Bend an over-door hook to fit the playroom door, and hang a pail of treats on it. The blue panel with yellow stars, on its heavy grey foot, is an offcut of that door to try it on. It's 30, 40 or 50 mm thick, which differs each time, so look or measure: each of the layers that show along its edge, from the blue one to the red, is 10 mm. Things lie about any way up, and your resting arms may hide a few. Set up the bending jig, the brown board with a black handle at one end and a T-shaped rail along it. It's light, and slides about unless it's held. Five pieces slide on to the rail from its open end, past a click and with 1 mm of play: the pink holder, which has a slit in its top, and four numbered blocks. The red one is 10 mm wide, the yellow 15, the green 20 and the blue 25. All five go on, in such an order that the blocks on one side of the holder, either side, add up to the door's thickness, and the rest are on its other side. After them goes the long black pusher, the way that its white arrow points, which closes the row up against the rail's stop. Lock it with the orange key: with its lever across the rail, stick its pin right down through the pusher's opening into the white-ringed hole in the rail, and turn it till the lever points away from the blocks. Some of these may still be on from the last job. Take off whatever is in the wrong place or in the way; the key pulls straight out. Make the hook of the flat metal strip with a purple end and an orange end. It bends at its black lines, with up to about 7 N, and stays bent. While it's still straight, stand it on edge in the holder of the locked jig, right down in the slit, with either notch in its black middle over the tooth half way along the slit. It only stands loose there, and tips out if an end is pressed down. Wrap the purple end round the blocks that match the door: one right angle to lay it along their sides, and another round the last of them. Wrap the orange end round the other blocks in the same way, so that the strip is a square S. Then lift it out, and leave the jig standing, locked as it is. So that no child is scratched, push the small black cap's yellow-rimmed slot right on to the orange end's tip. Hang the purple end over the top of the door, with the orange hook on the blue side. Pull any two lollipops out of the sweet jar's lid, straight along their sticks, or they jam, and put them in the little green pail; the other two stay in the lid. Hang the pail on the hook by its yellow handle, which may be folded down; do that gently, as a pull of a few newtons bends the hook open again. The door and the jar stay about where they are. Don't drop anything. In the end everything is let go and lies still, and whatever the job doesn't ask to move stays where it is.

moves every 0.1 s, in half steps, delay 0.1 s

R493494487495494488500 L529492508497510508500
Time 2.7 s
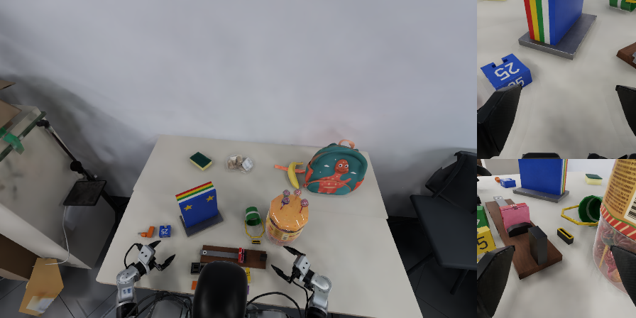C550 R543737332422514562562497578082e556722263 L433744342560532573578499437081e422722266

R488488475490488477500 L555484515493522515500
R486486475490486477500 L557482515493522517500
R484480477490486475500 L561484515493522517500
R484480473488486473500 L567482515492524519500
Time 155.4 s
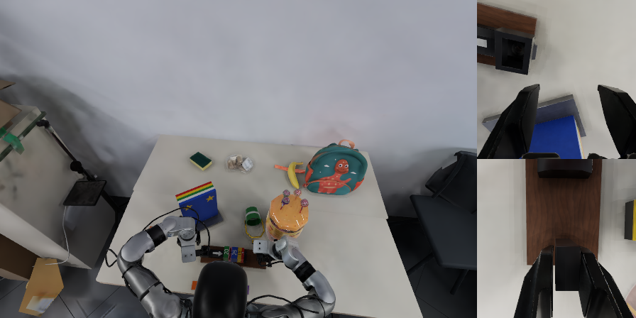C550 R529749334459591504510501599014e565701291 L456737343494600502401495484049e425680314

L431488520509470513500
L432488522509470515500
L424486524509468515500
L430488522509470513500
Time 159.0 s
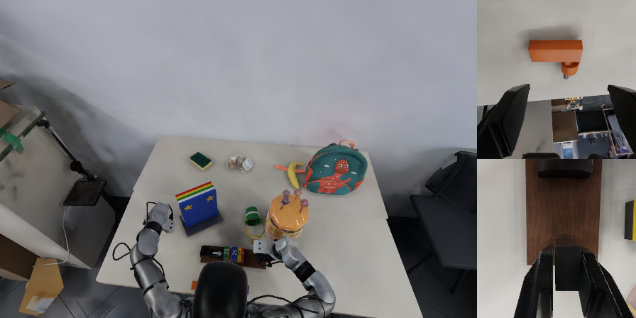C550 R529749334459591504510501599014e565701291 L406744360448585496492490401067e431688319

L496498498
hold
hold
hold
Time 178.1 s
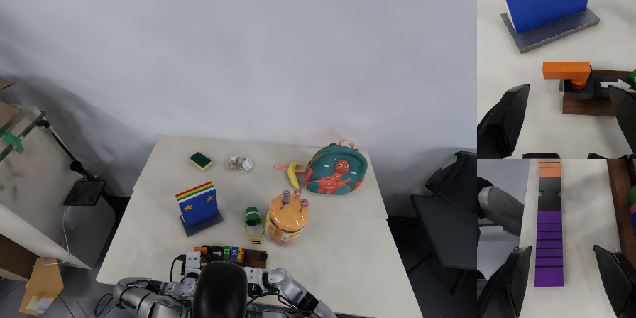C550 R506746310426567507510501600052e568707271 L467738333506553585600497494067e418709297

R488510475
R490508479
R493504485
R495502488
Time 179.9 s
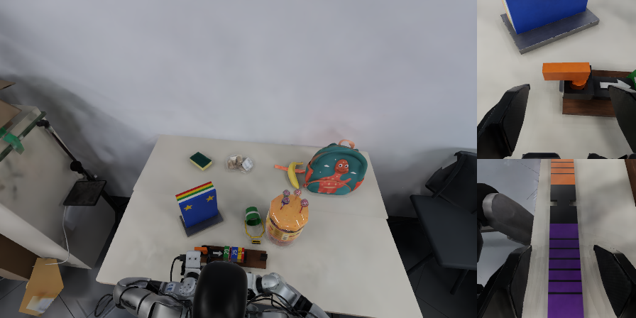C550 R500750307424564505508503600052e565712271 L467738333506553585600497495067e418709297

R486516503
R488514505
R488514505500500500500
R488514503
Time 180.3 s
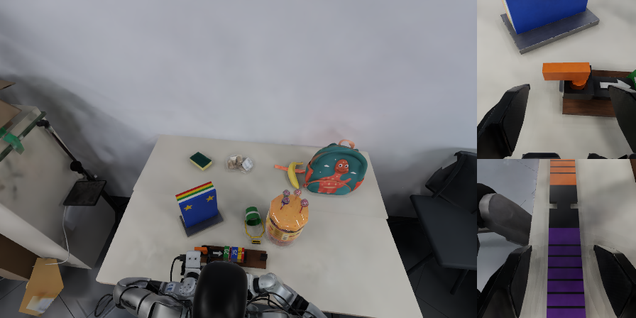C550 R498753307424565505508503600052e564714273 L467738333506553585600497495067e418709297

R490512503
R494506502
R498504502
hold
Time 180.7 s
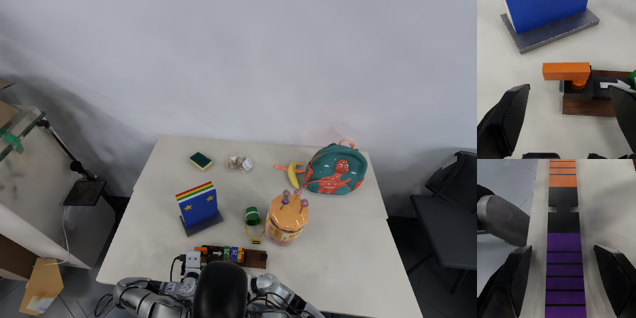C550 R496754308423564505508502600052e563716273 L467738333506553585600497495067e418709297

hold
R502504502500502500460
R502504502500502500460
R502502498498500500461
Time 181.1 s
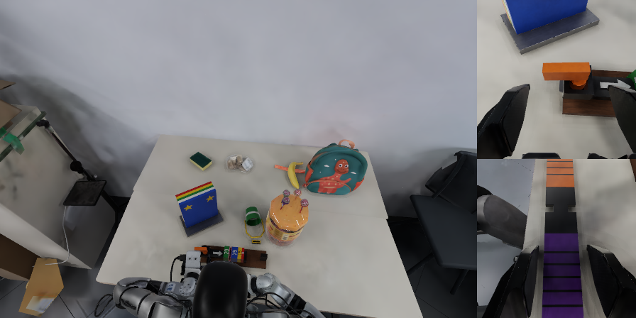C550 R496754308423564506509501600035e563716273 L467738333506553585600497495067e418709297

R502502498498500498471
R502502498498500498471
R502502498498500498471
hold
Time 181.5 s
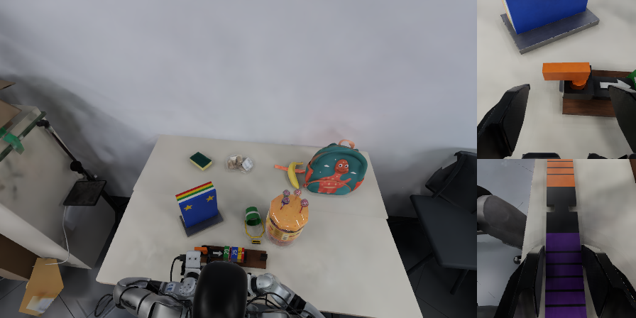C550 R496754308423564506509501600030e563716273 L467738333506553585600497495067e418709297

hold
hold
hold
R506472498498502502490
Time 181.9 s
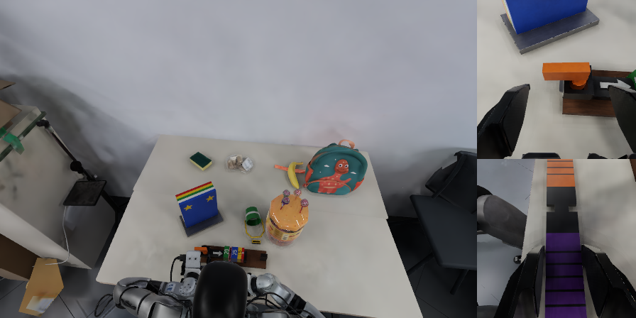C550 R496754308423564506509501600030e563715273 L467738333506553585600497495067e418709297

R510444497
R534438499495512508490
R548444502494518519490
R559458505494522521490
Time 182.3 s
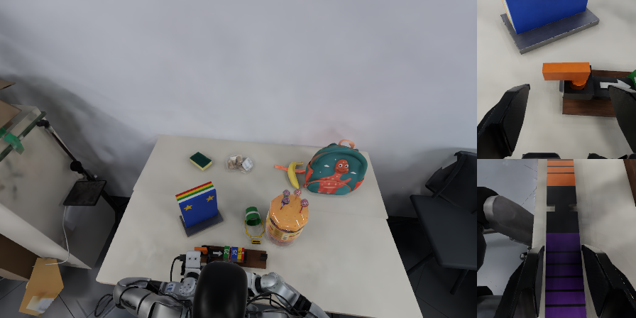C550 R502749306425566505514508599030e565711271 L467738333506553585600497495067e418709297

R561458515500524522490
R568458516500524522490
R566462517500524520490
R568460520502524520490
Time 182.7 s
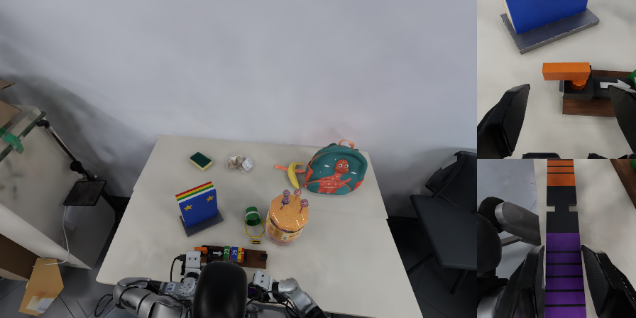C550 R514746304420559511527519594030e568703260 L467738333506553585600497495067e418709297

R574462518499526518490
R572466516499524516490
R574466518499524516490
R578466516497526518490
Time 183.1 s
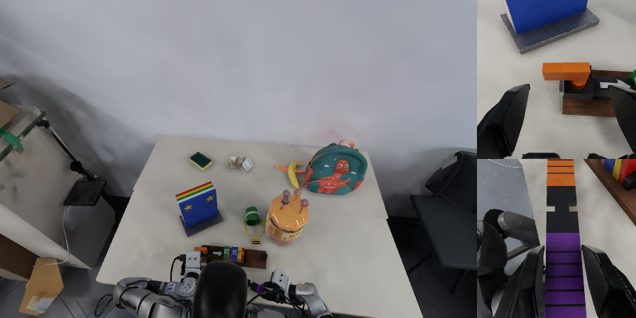C550 R527742304417552519539529587030e568698253 L467738333506553585600497495067e418709297

R573470514497526516490
R571468514496528518490
R569468514492532523490
R550468520490534529490
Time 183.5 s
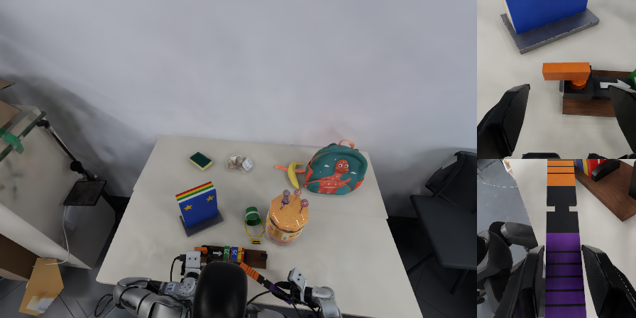C550 R539738304415545528548541578030e568697251 L467738333506553585600497495067e418709297

R530472524489532533490
R494474527491528535490
R472476530491526537490
R452480532491524539490
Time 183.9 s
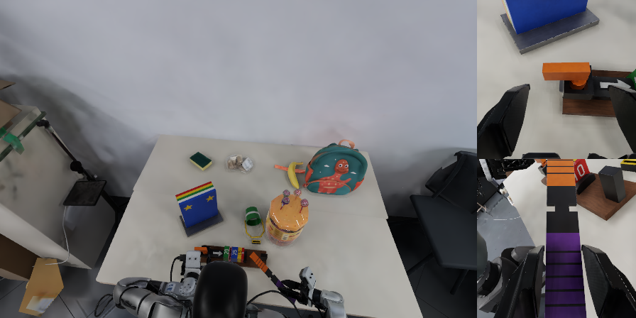C550 R541736306414534538551556566030e567698251 L467738333506553585600497495067e418709297

R445478535493522541490
R441480533491522541490
R438480531491522541490
R438480531489522541490
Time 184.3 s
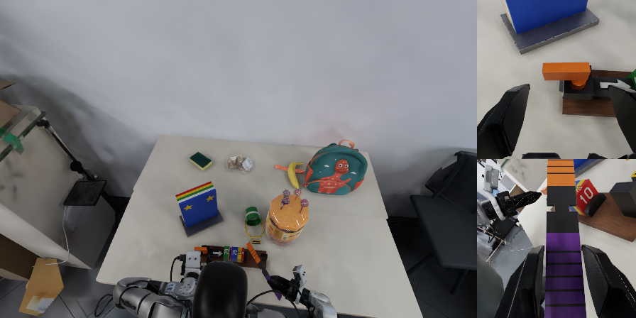C550 R529734312414514548542574553030e564704250 L467738333506553585600497495067e418709297

R439482533489524539490
R441482533485524537490
R440484531483524538490
R442484529481524536490
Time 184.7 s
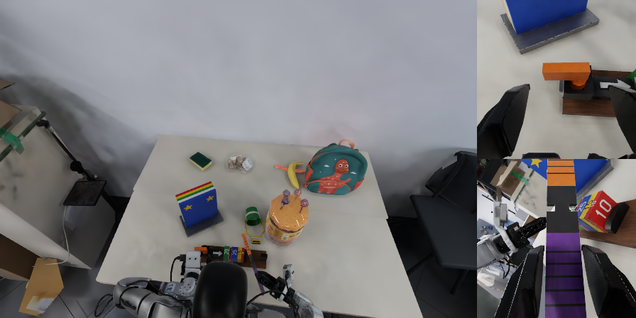C550 R519733316418503558532585542030e560711249 L467738333506553585600497495067e418709297

R442486529479526532490
R444486529476526530490
R446486531474526530490
R446488531474526530490
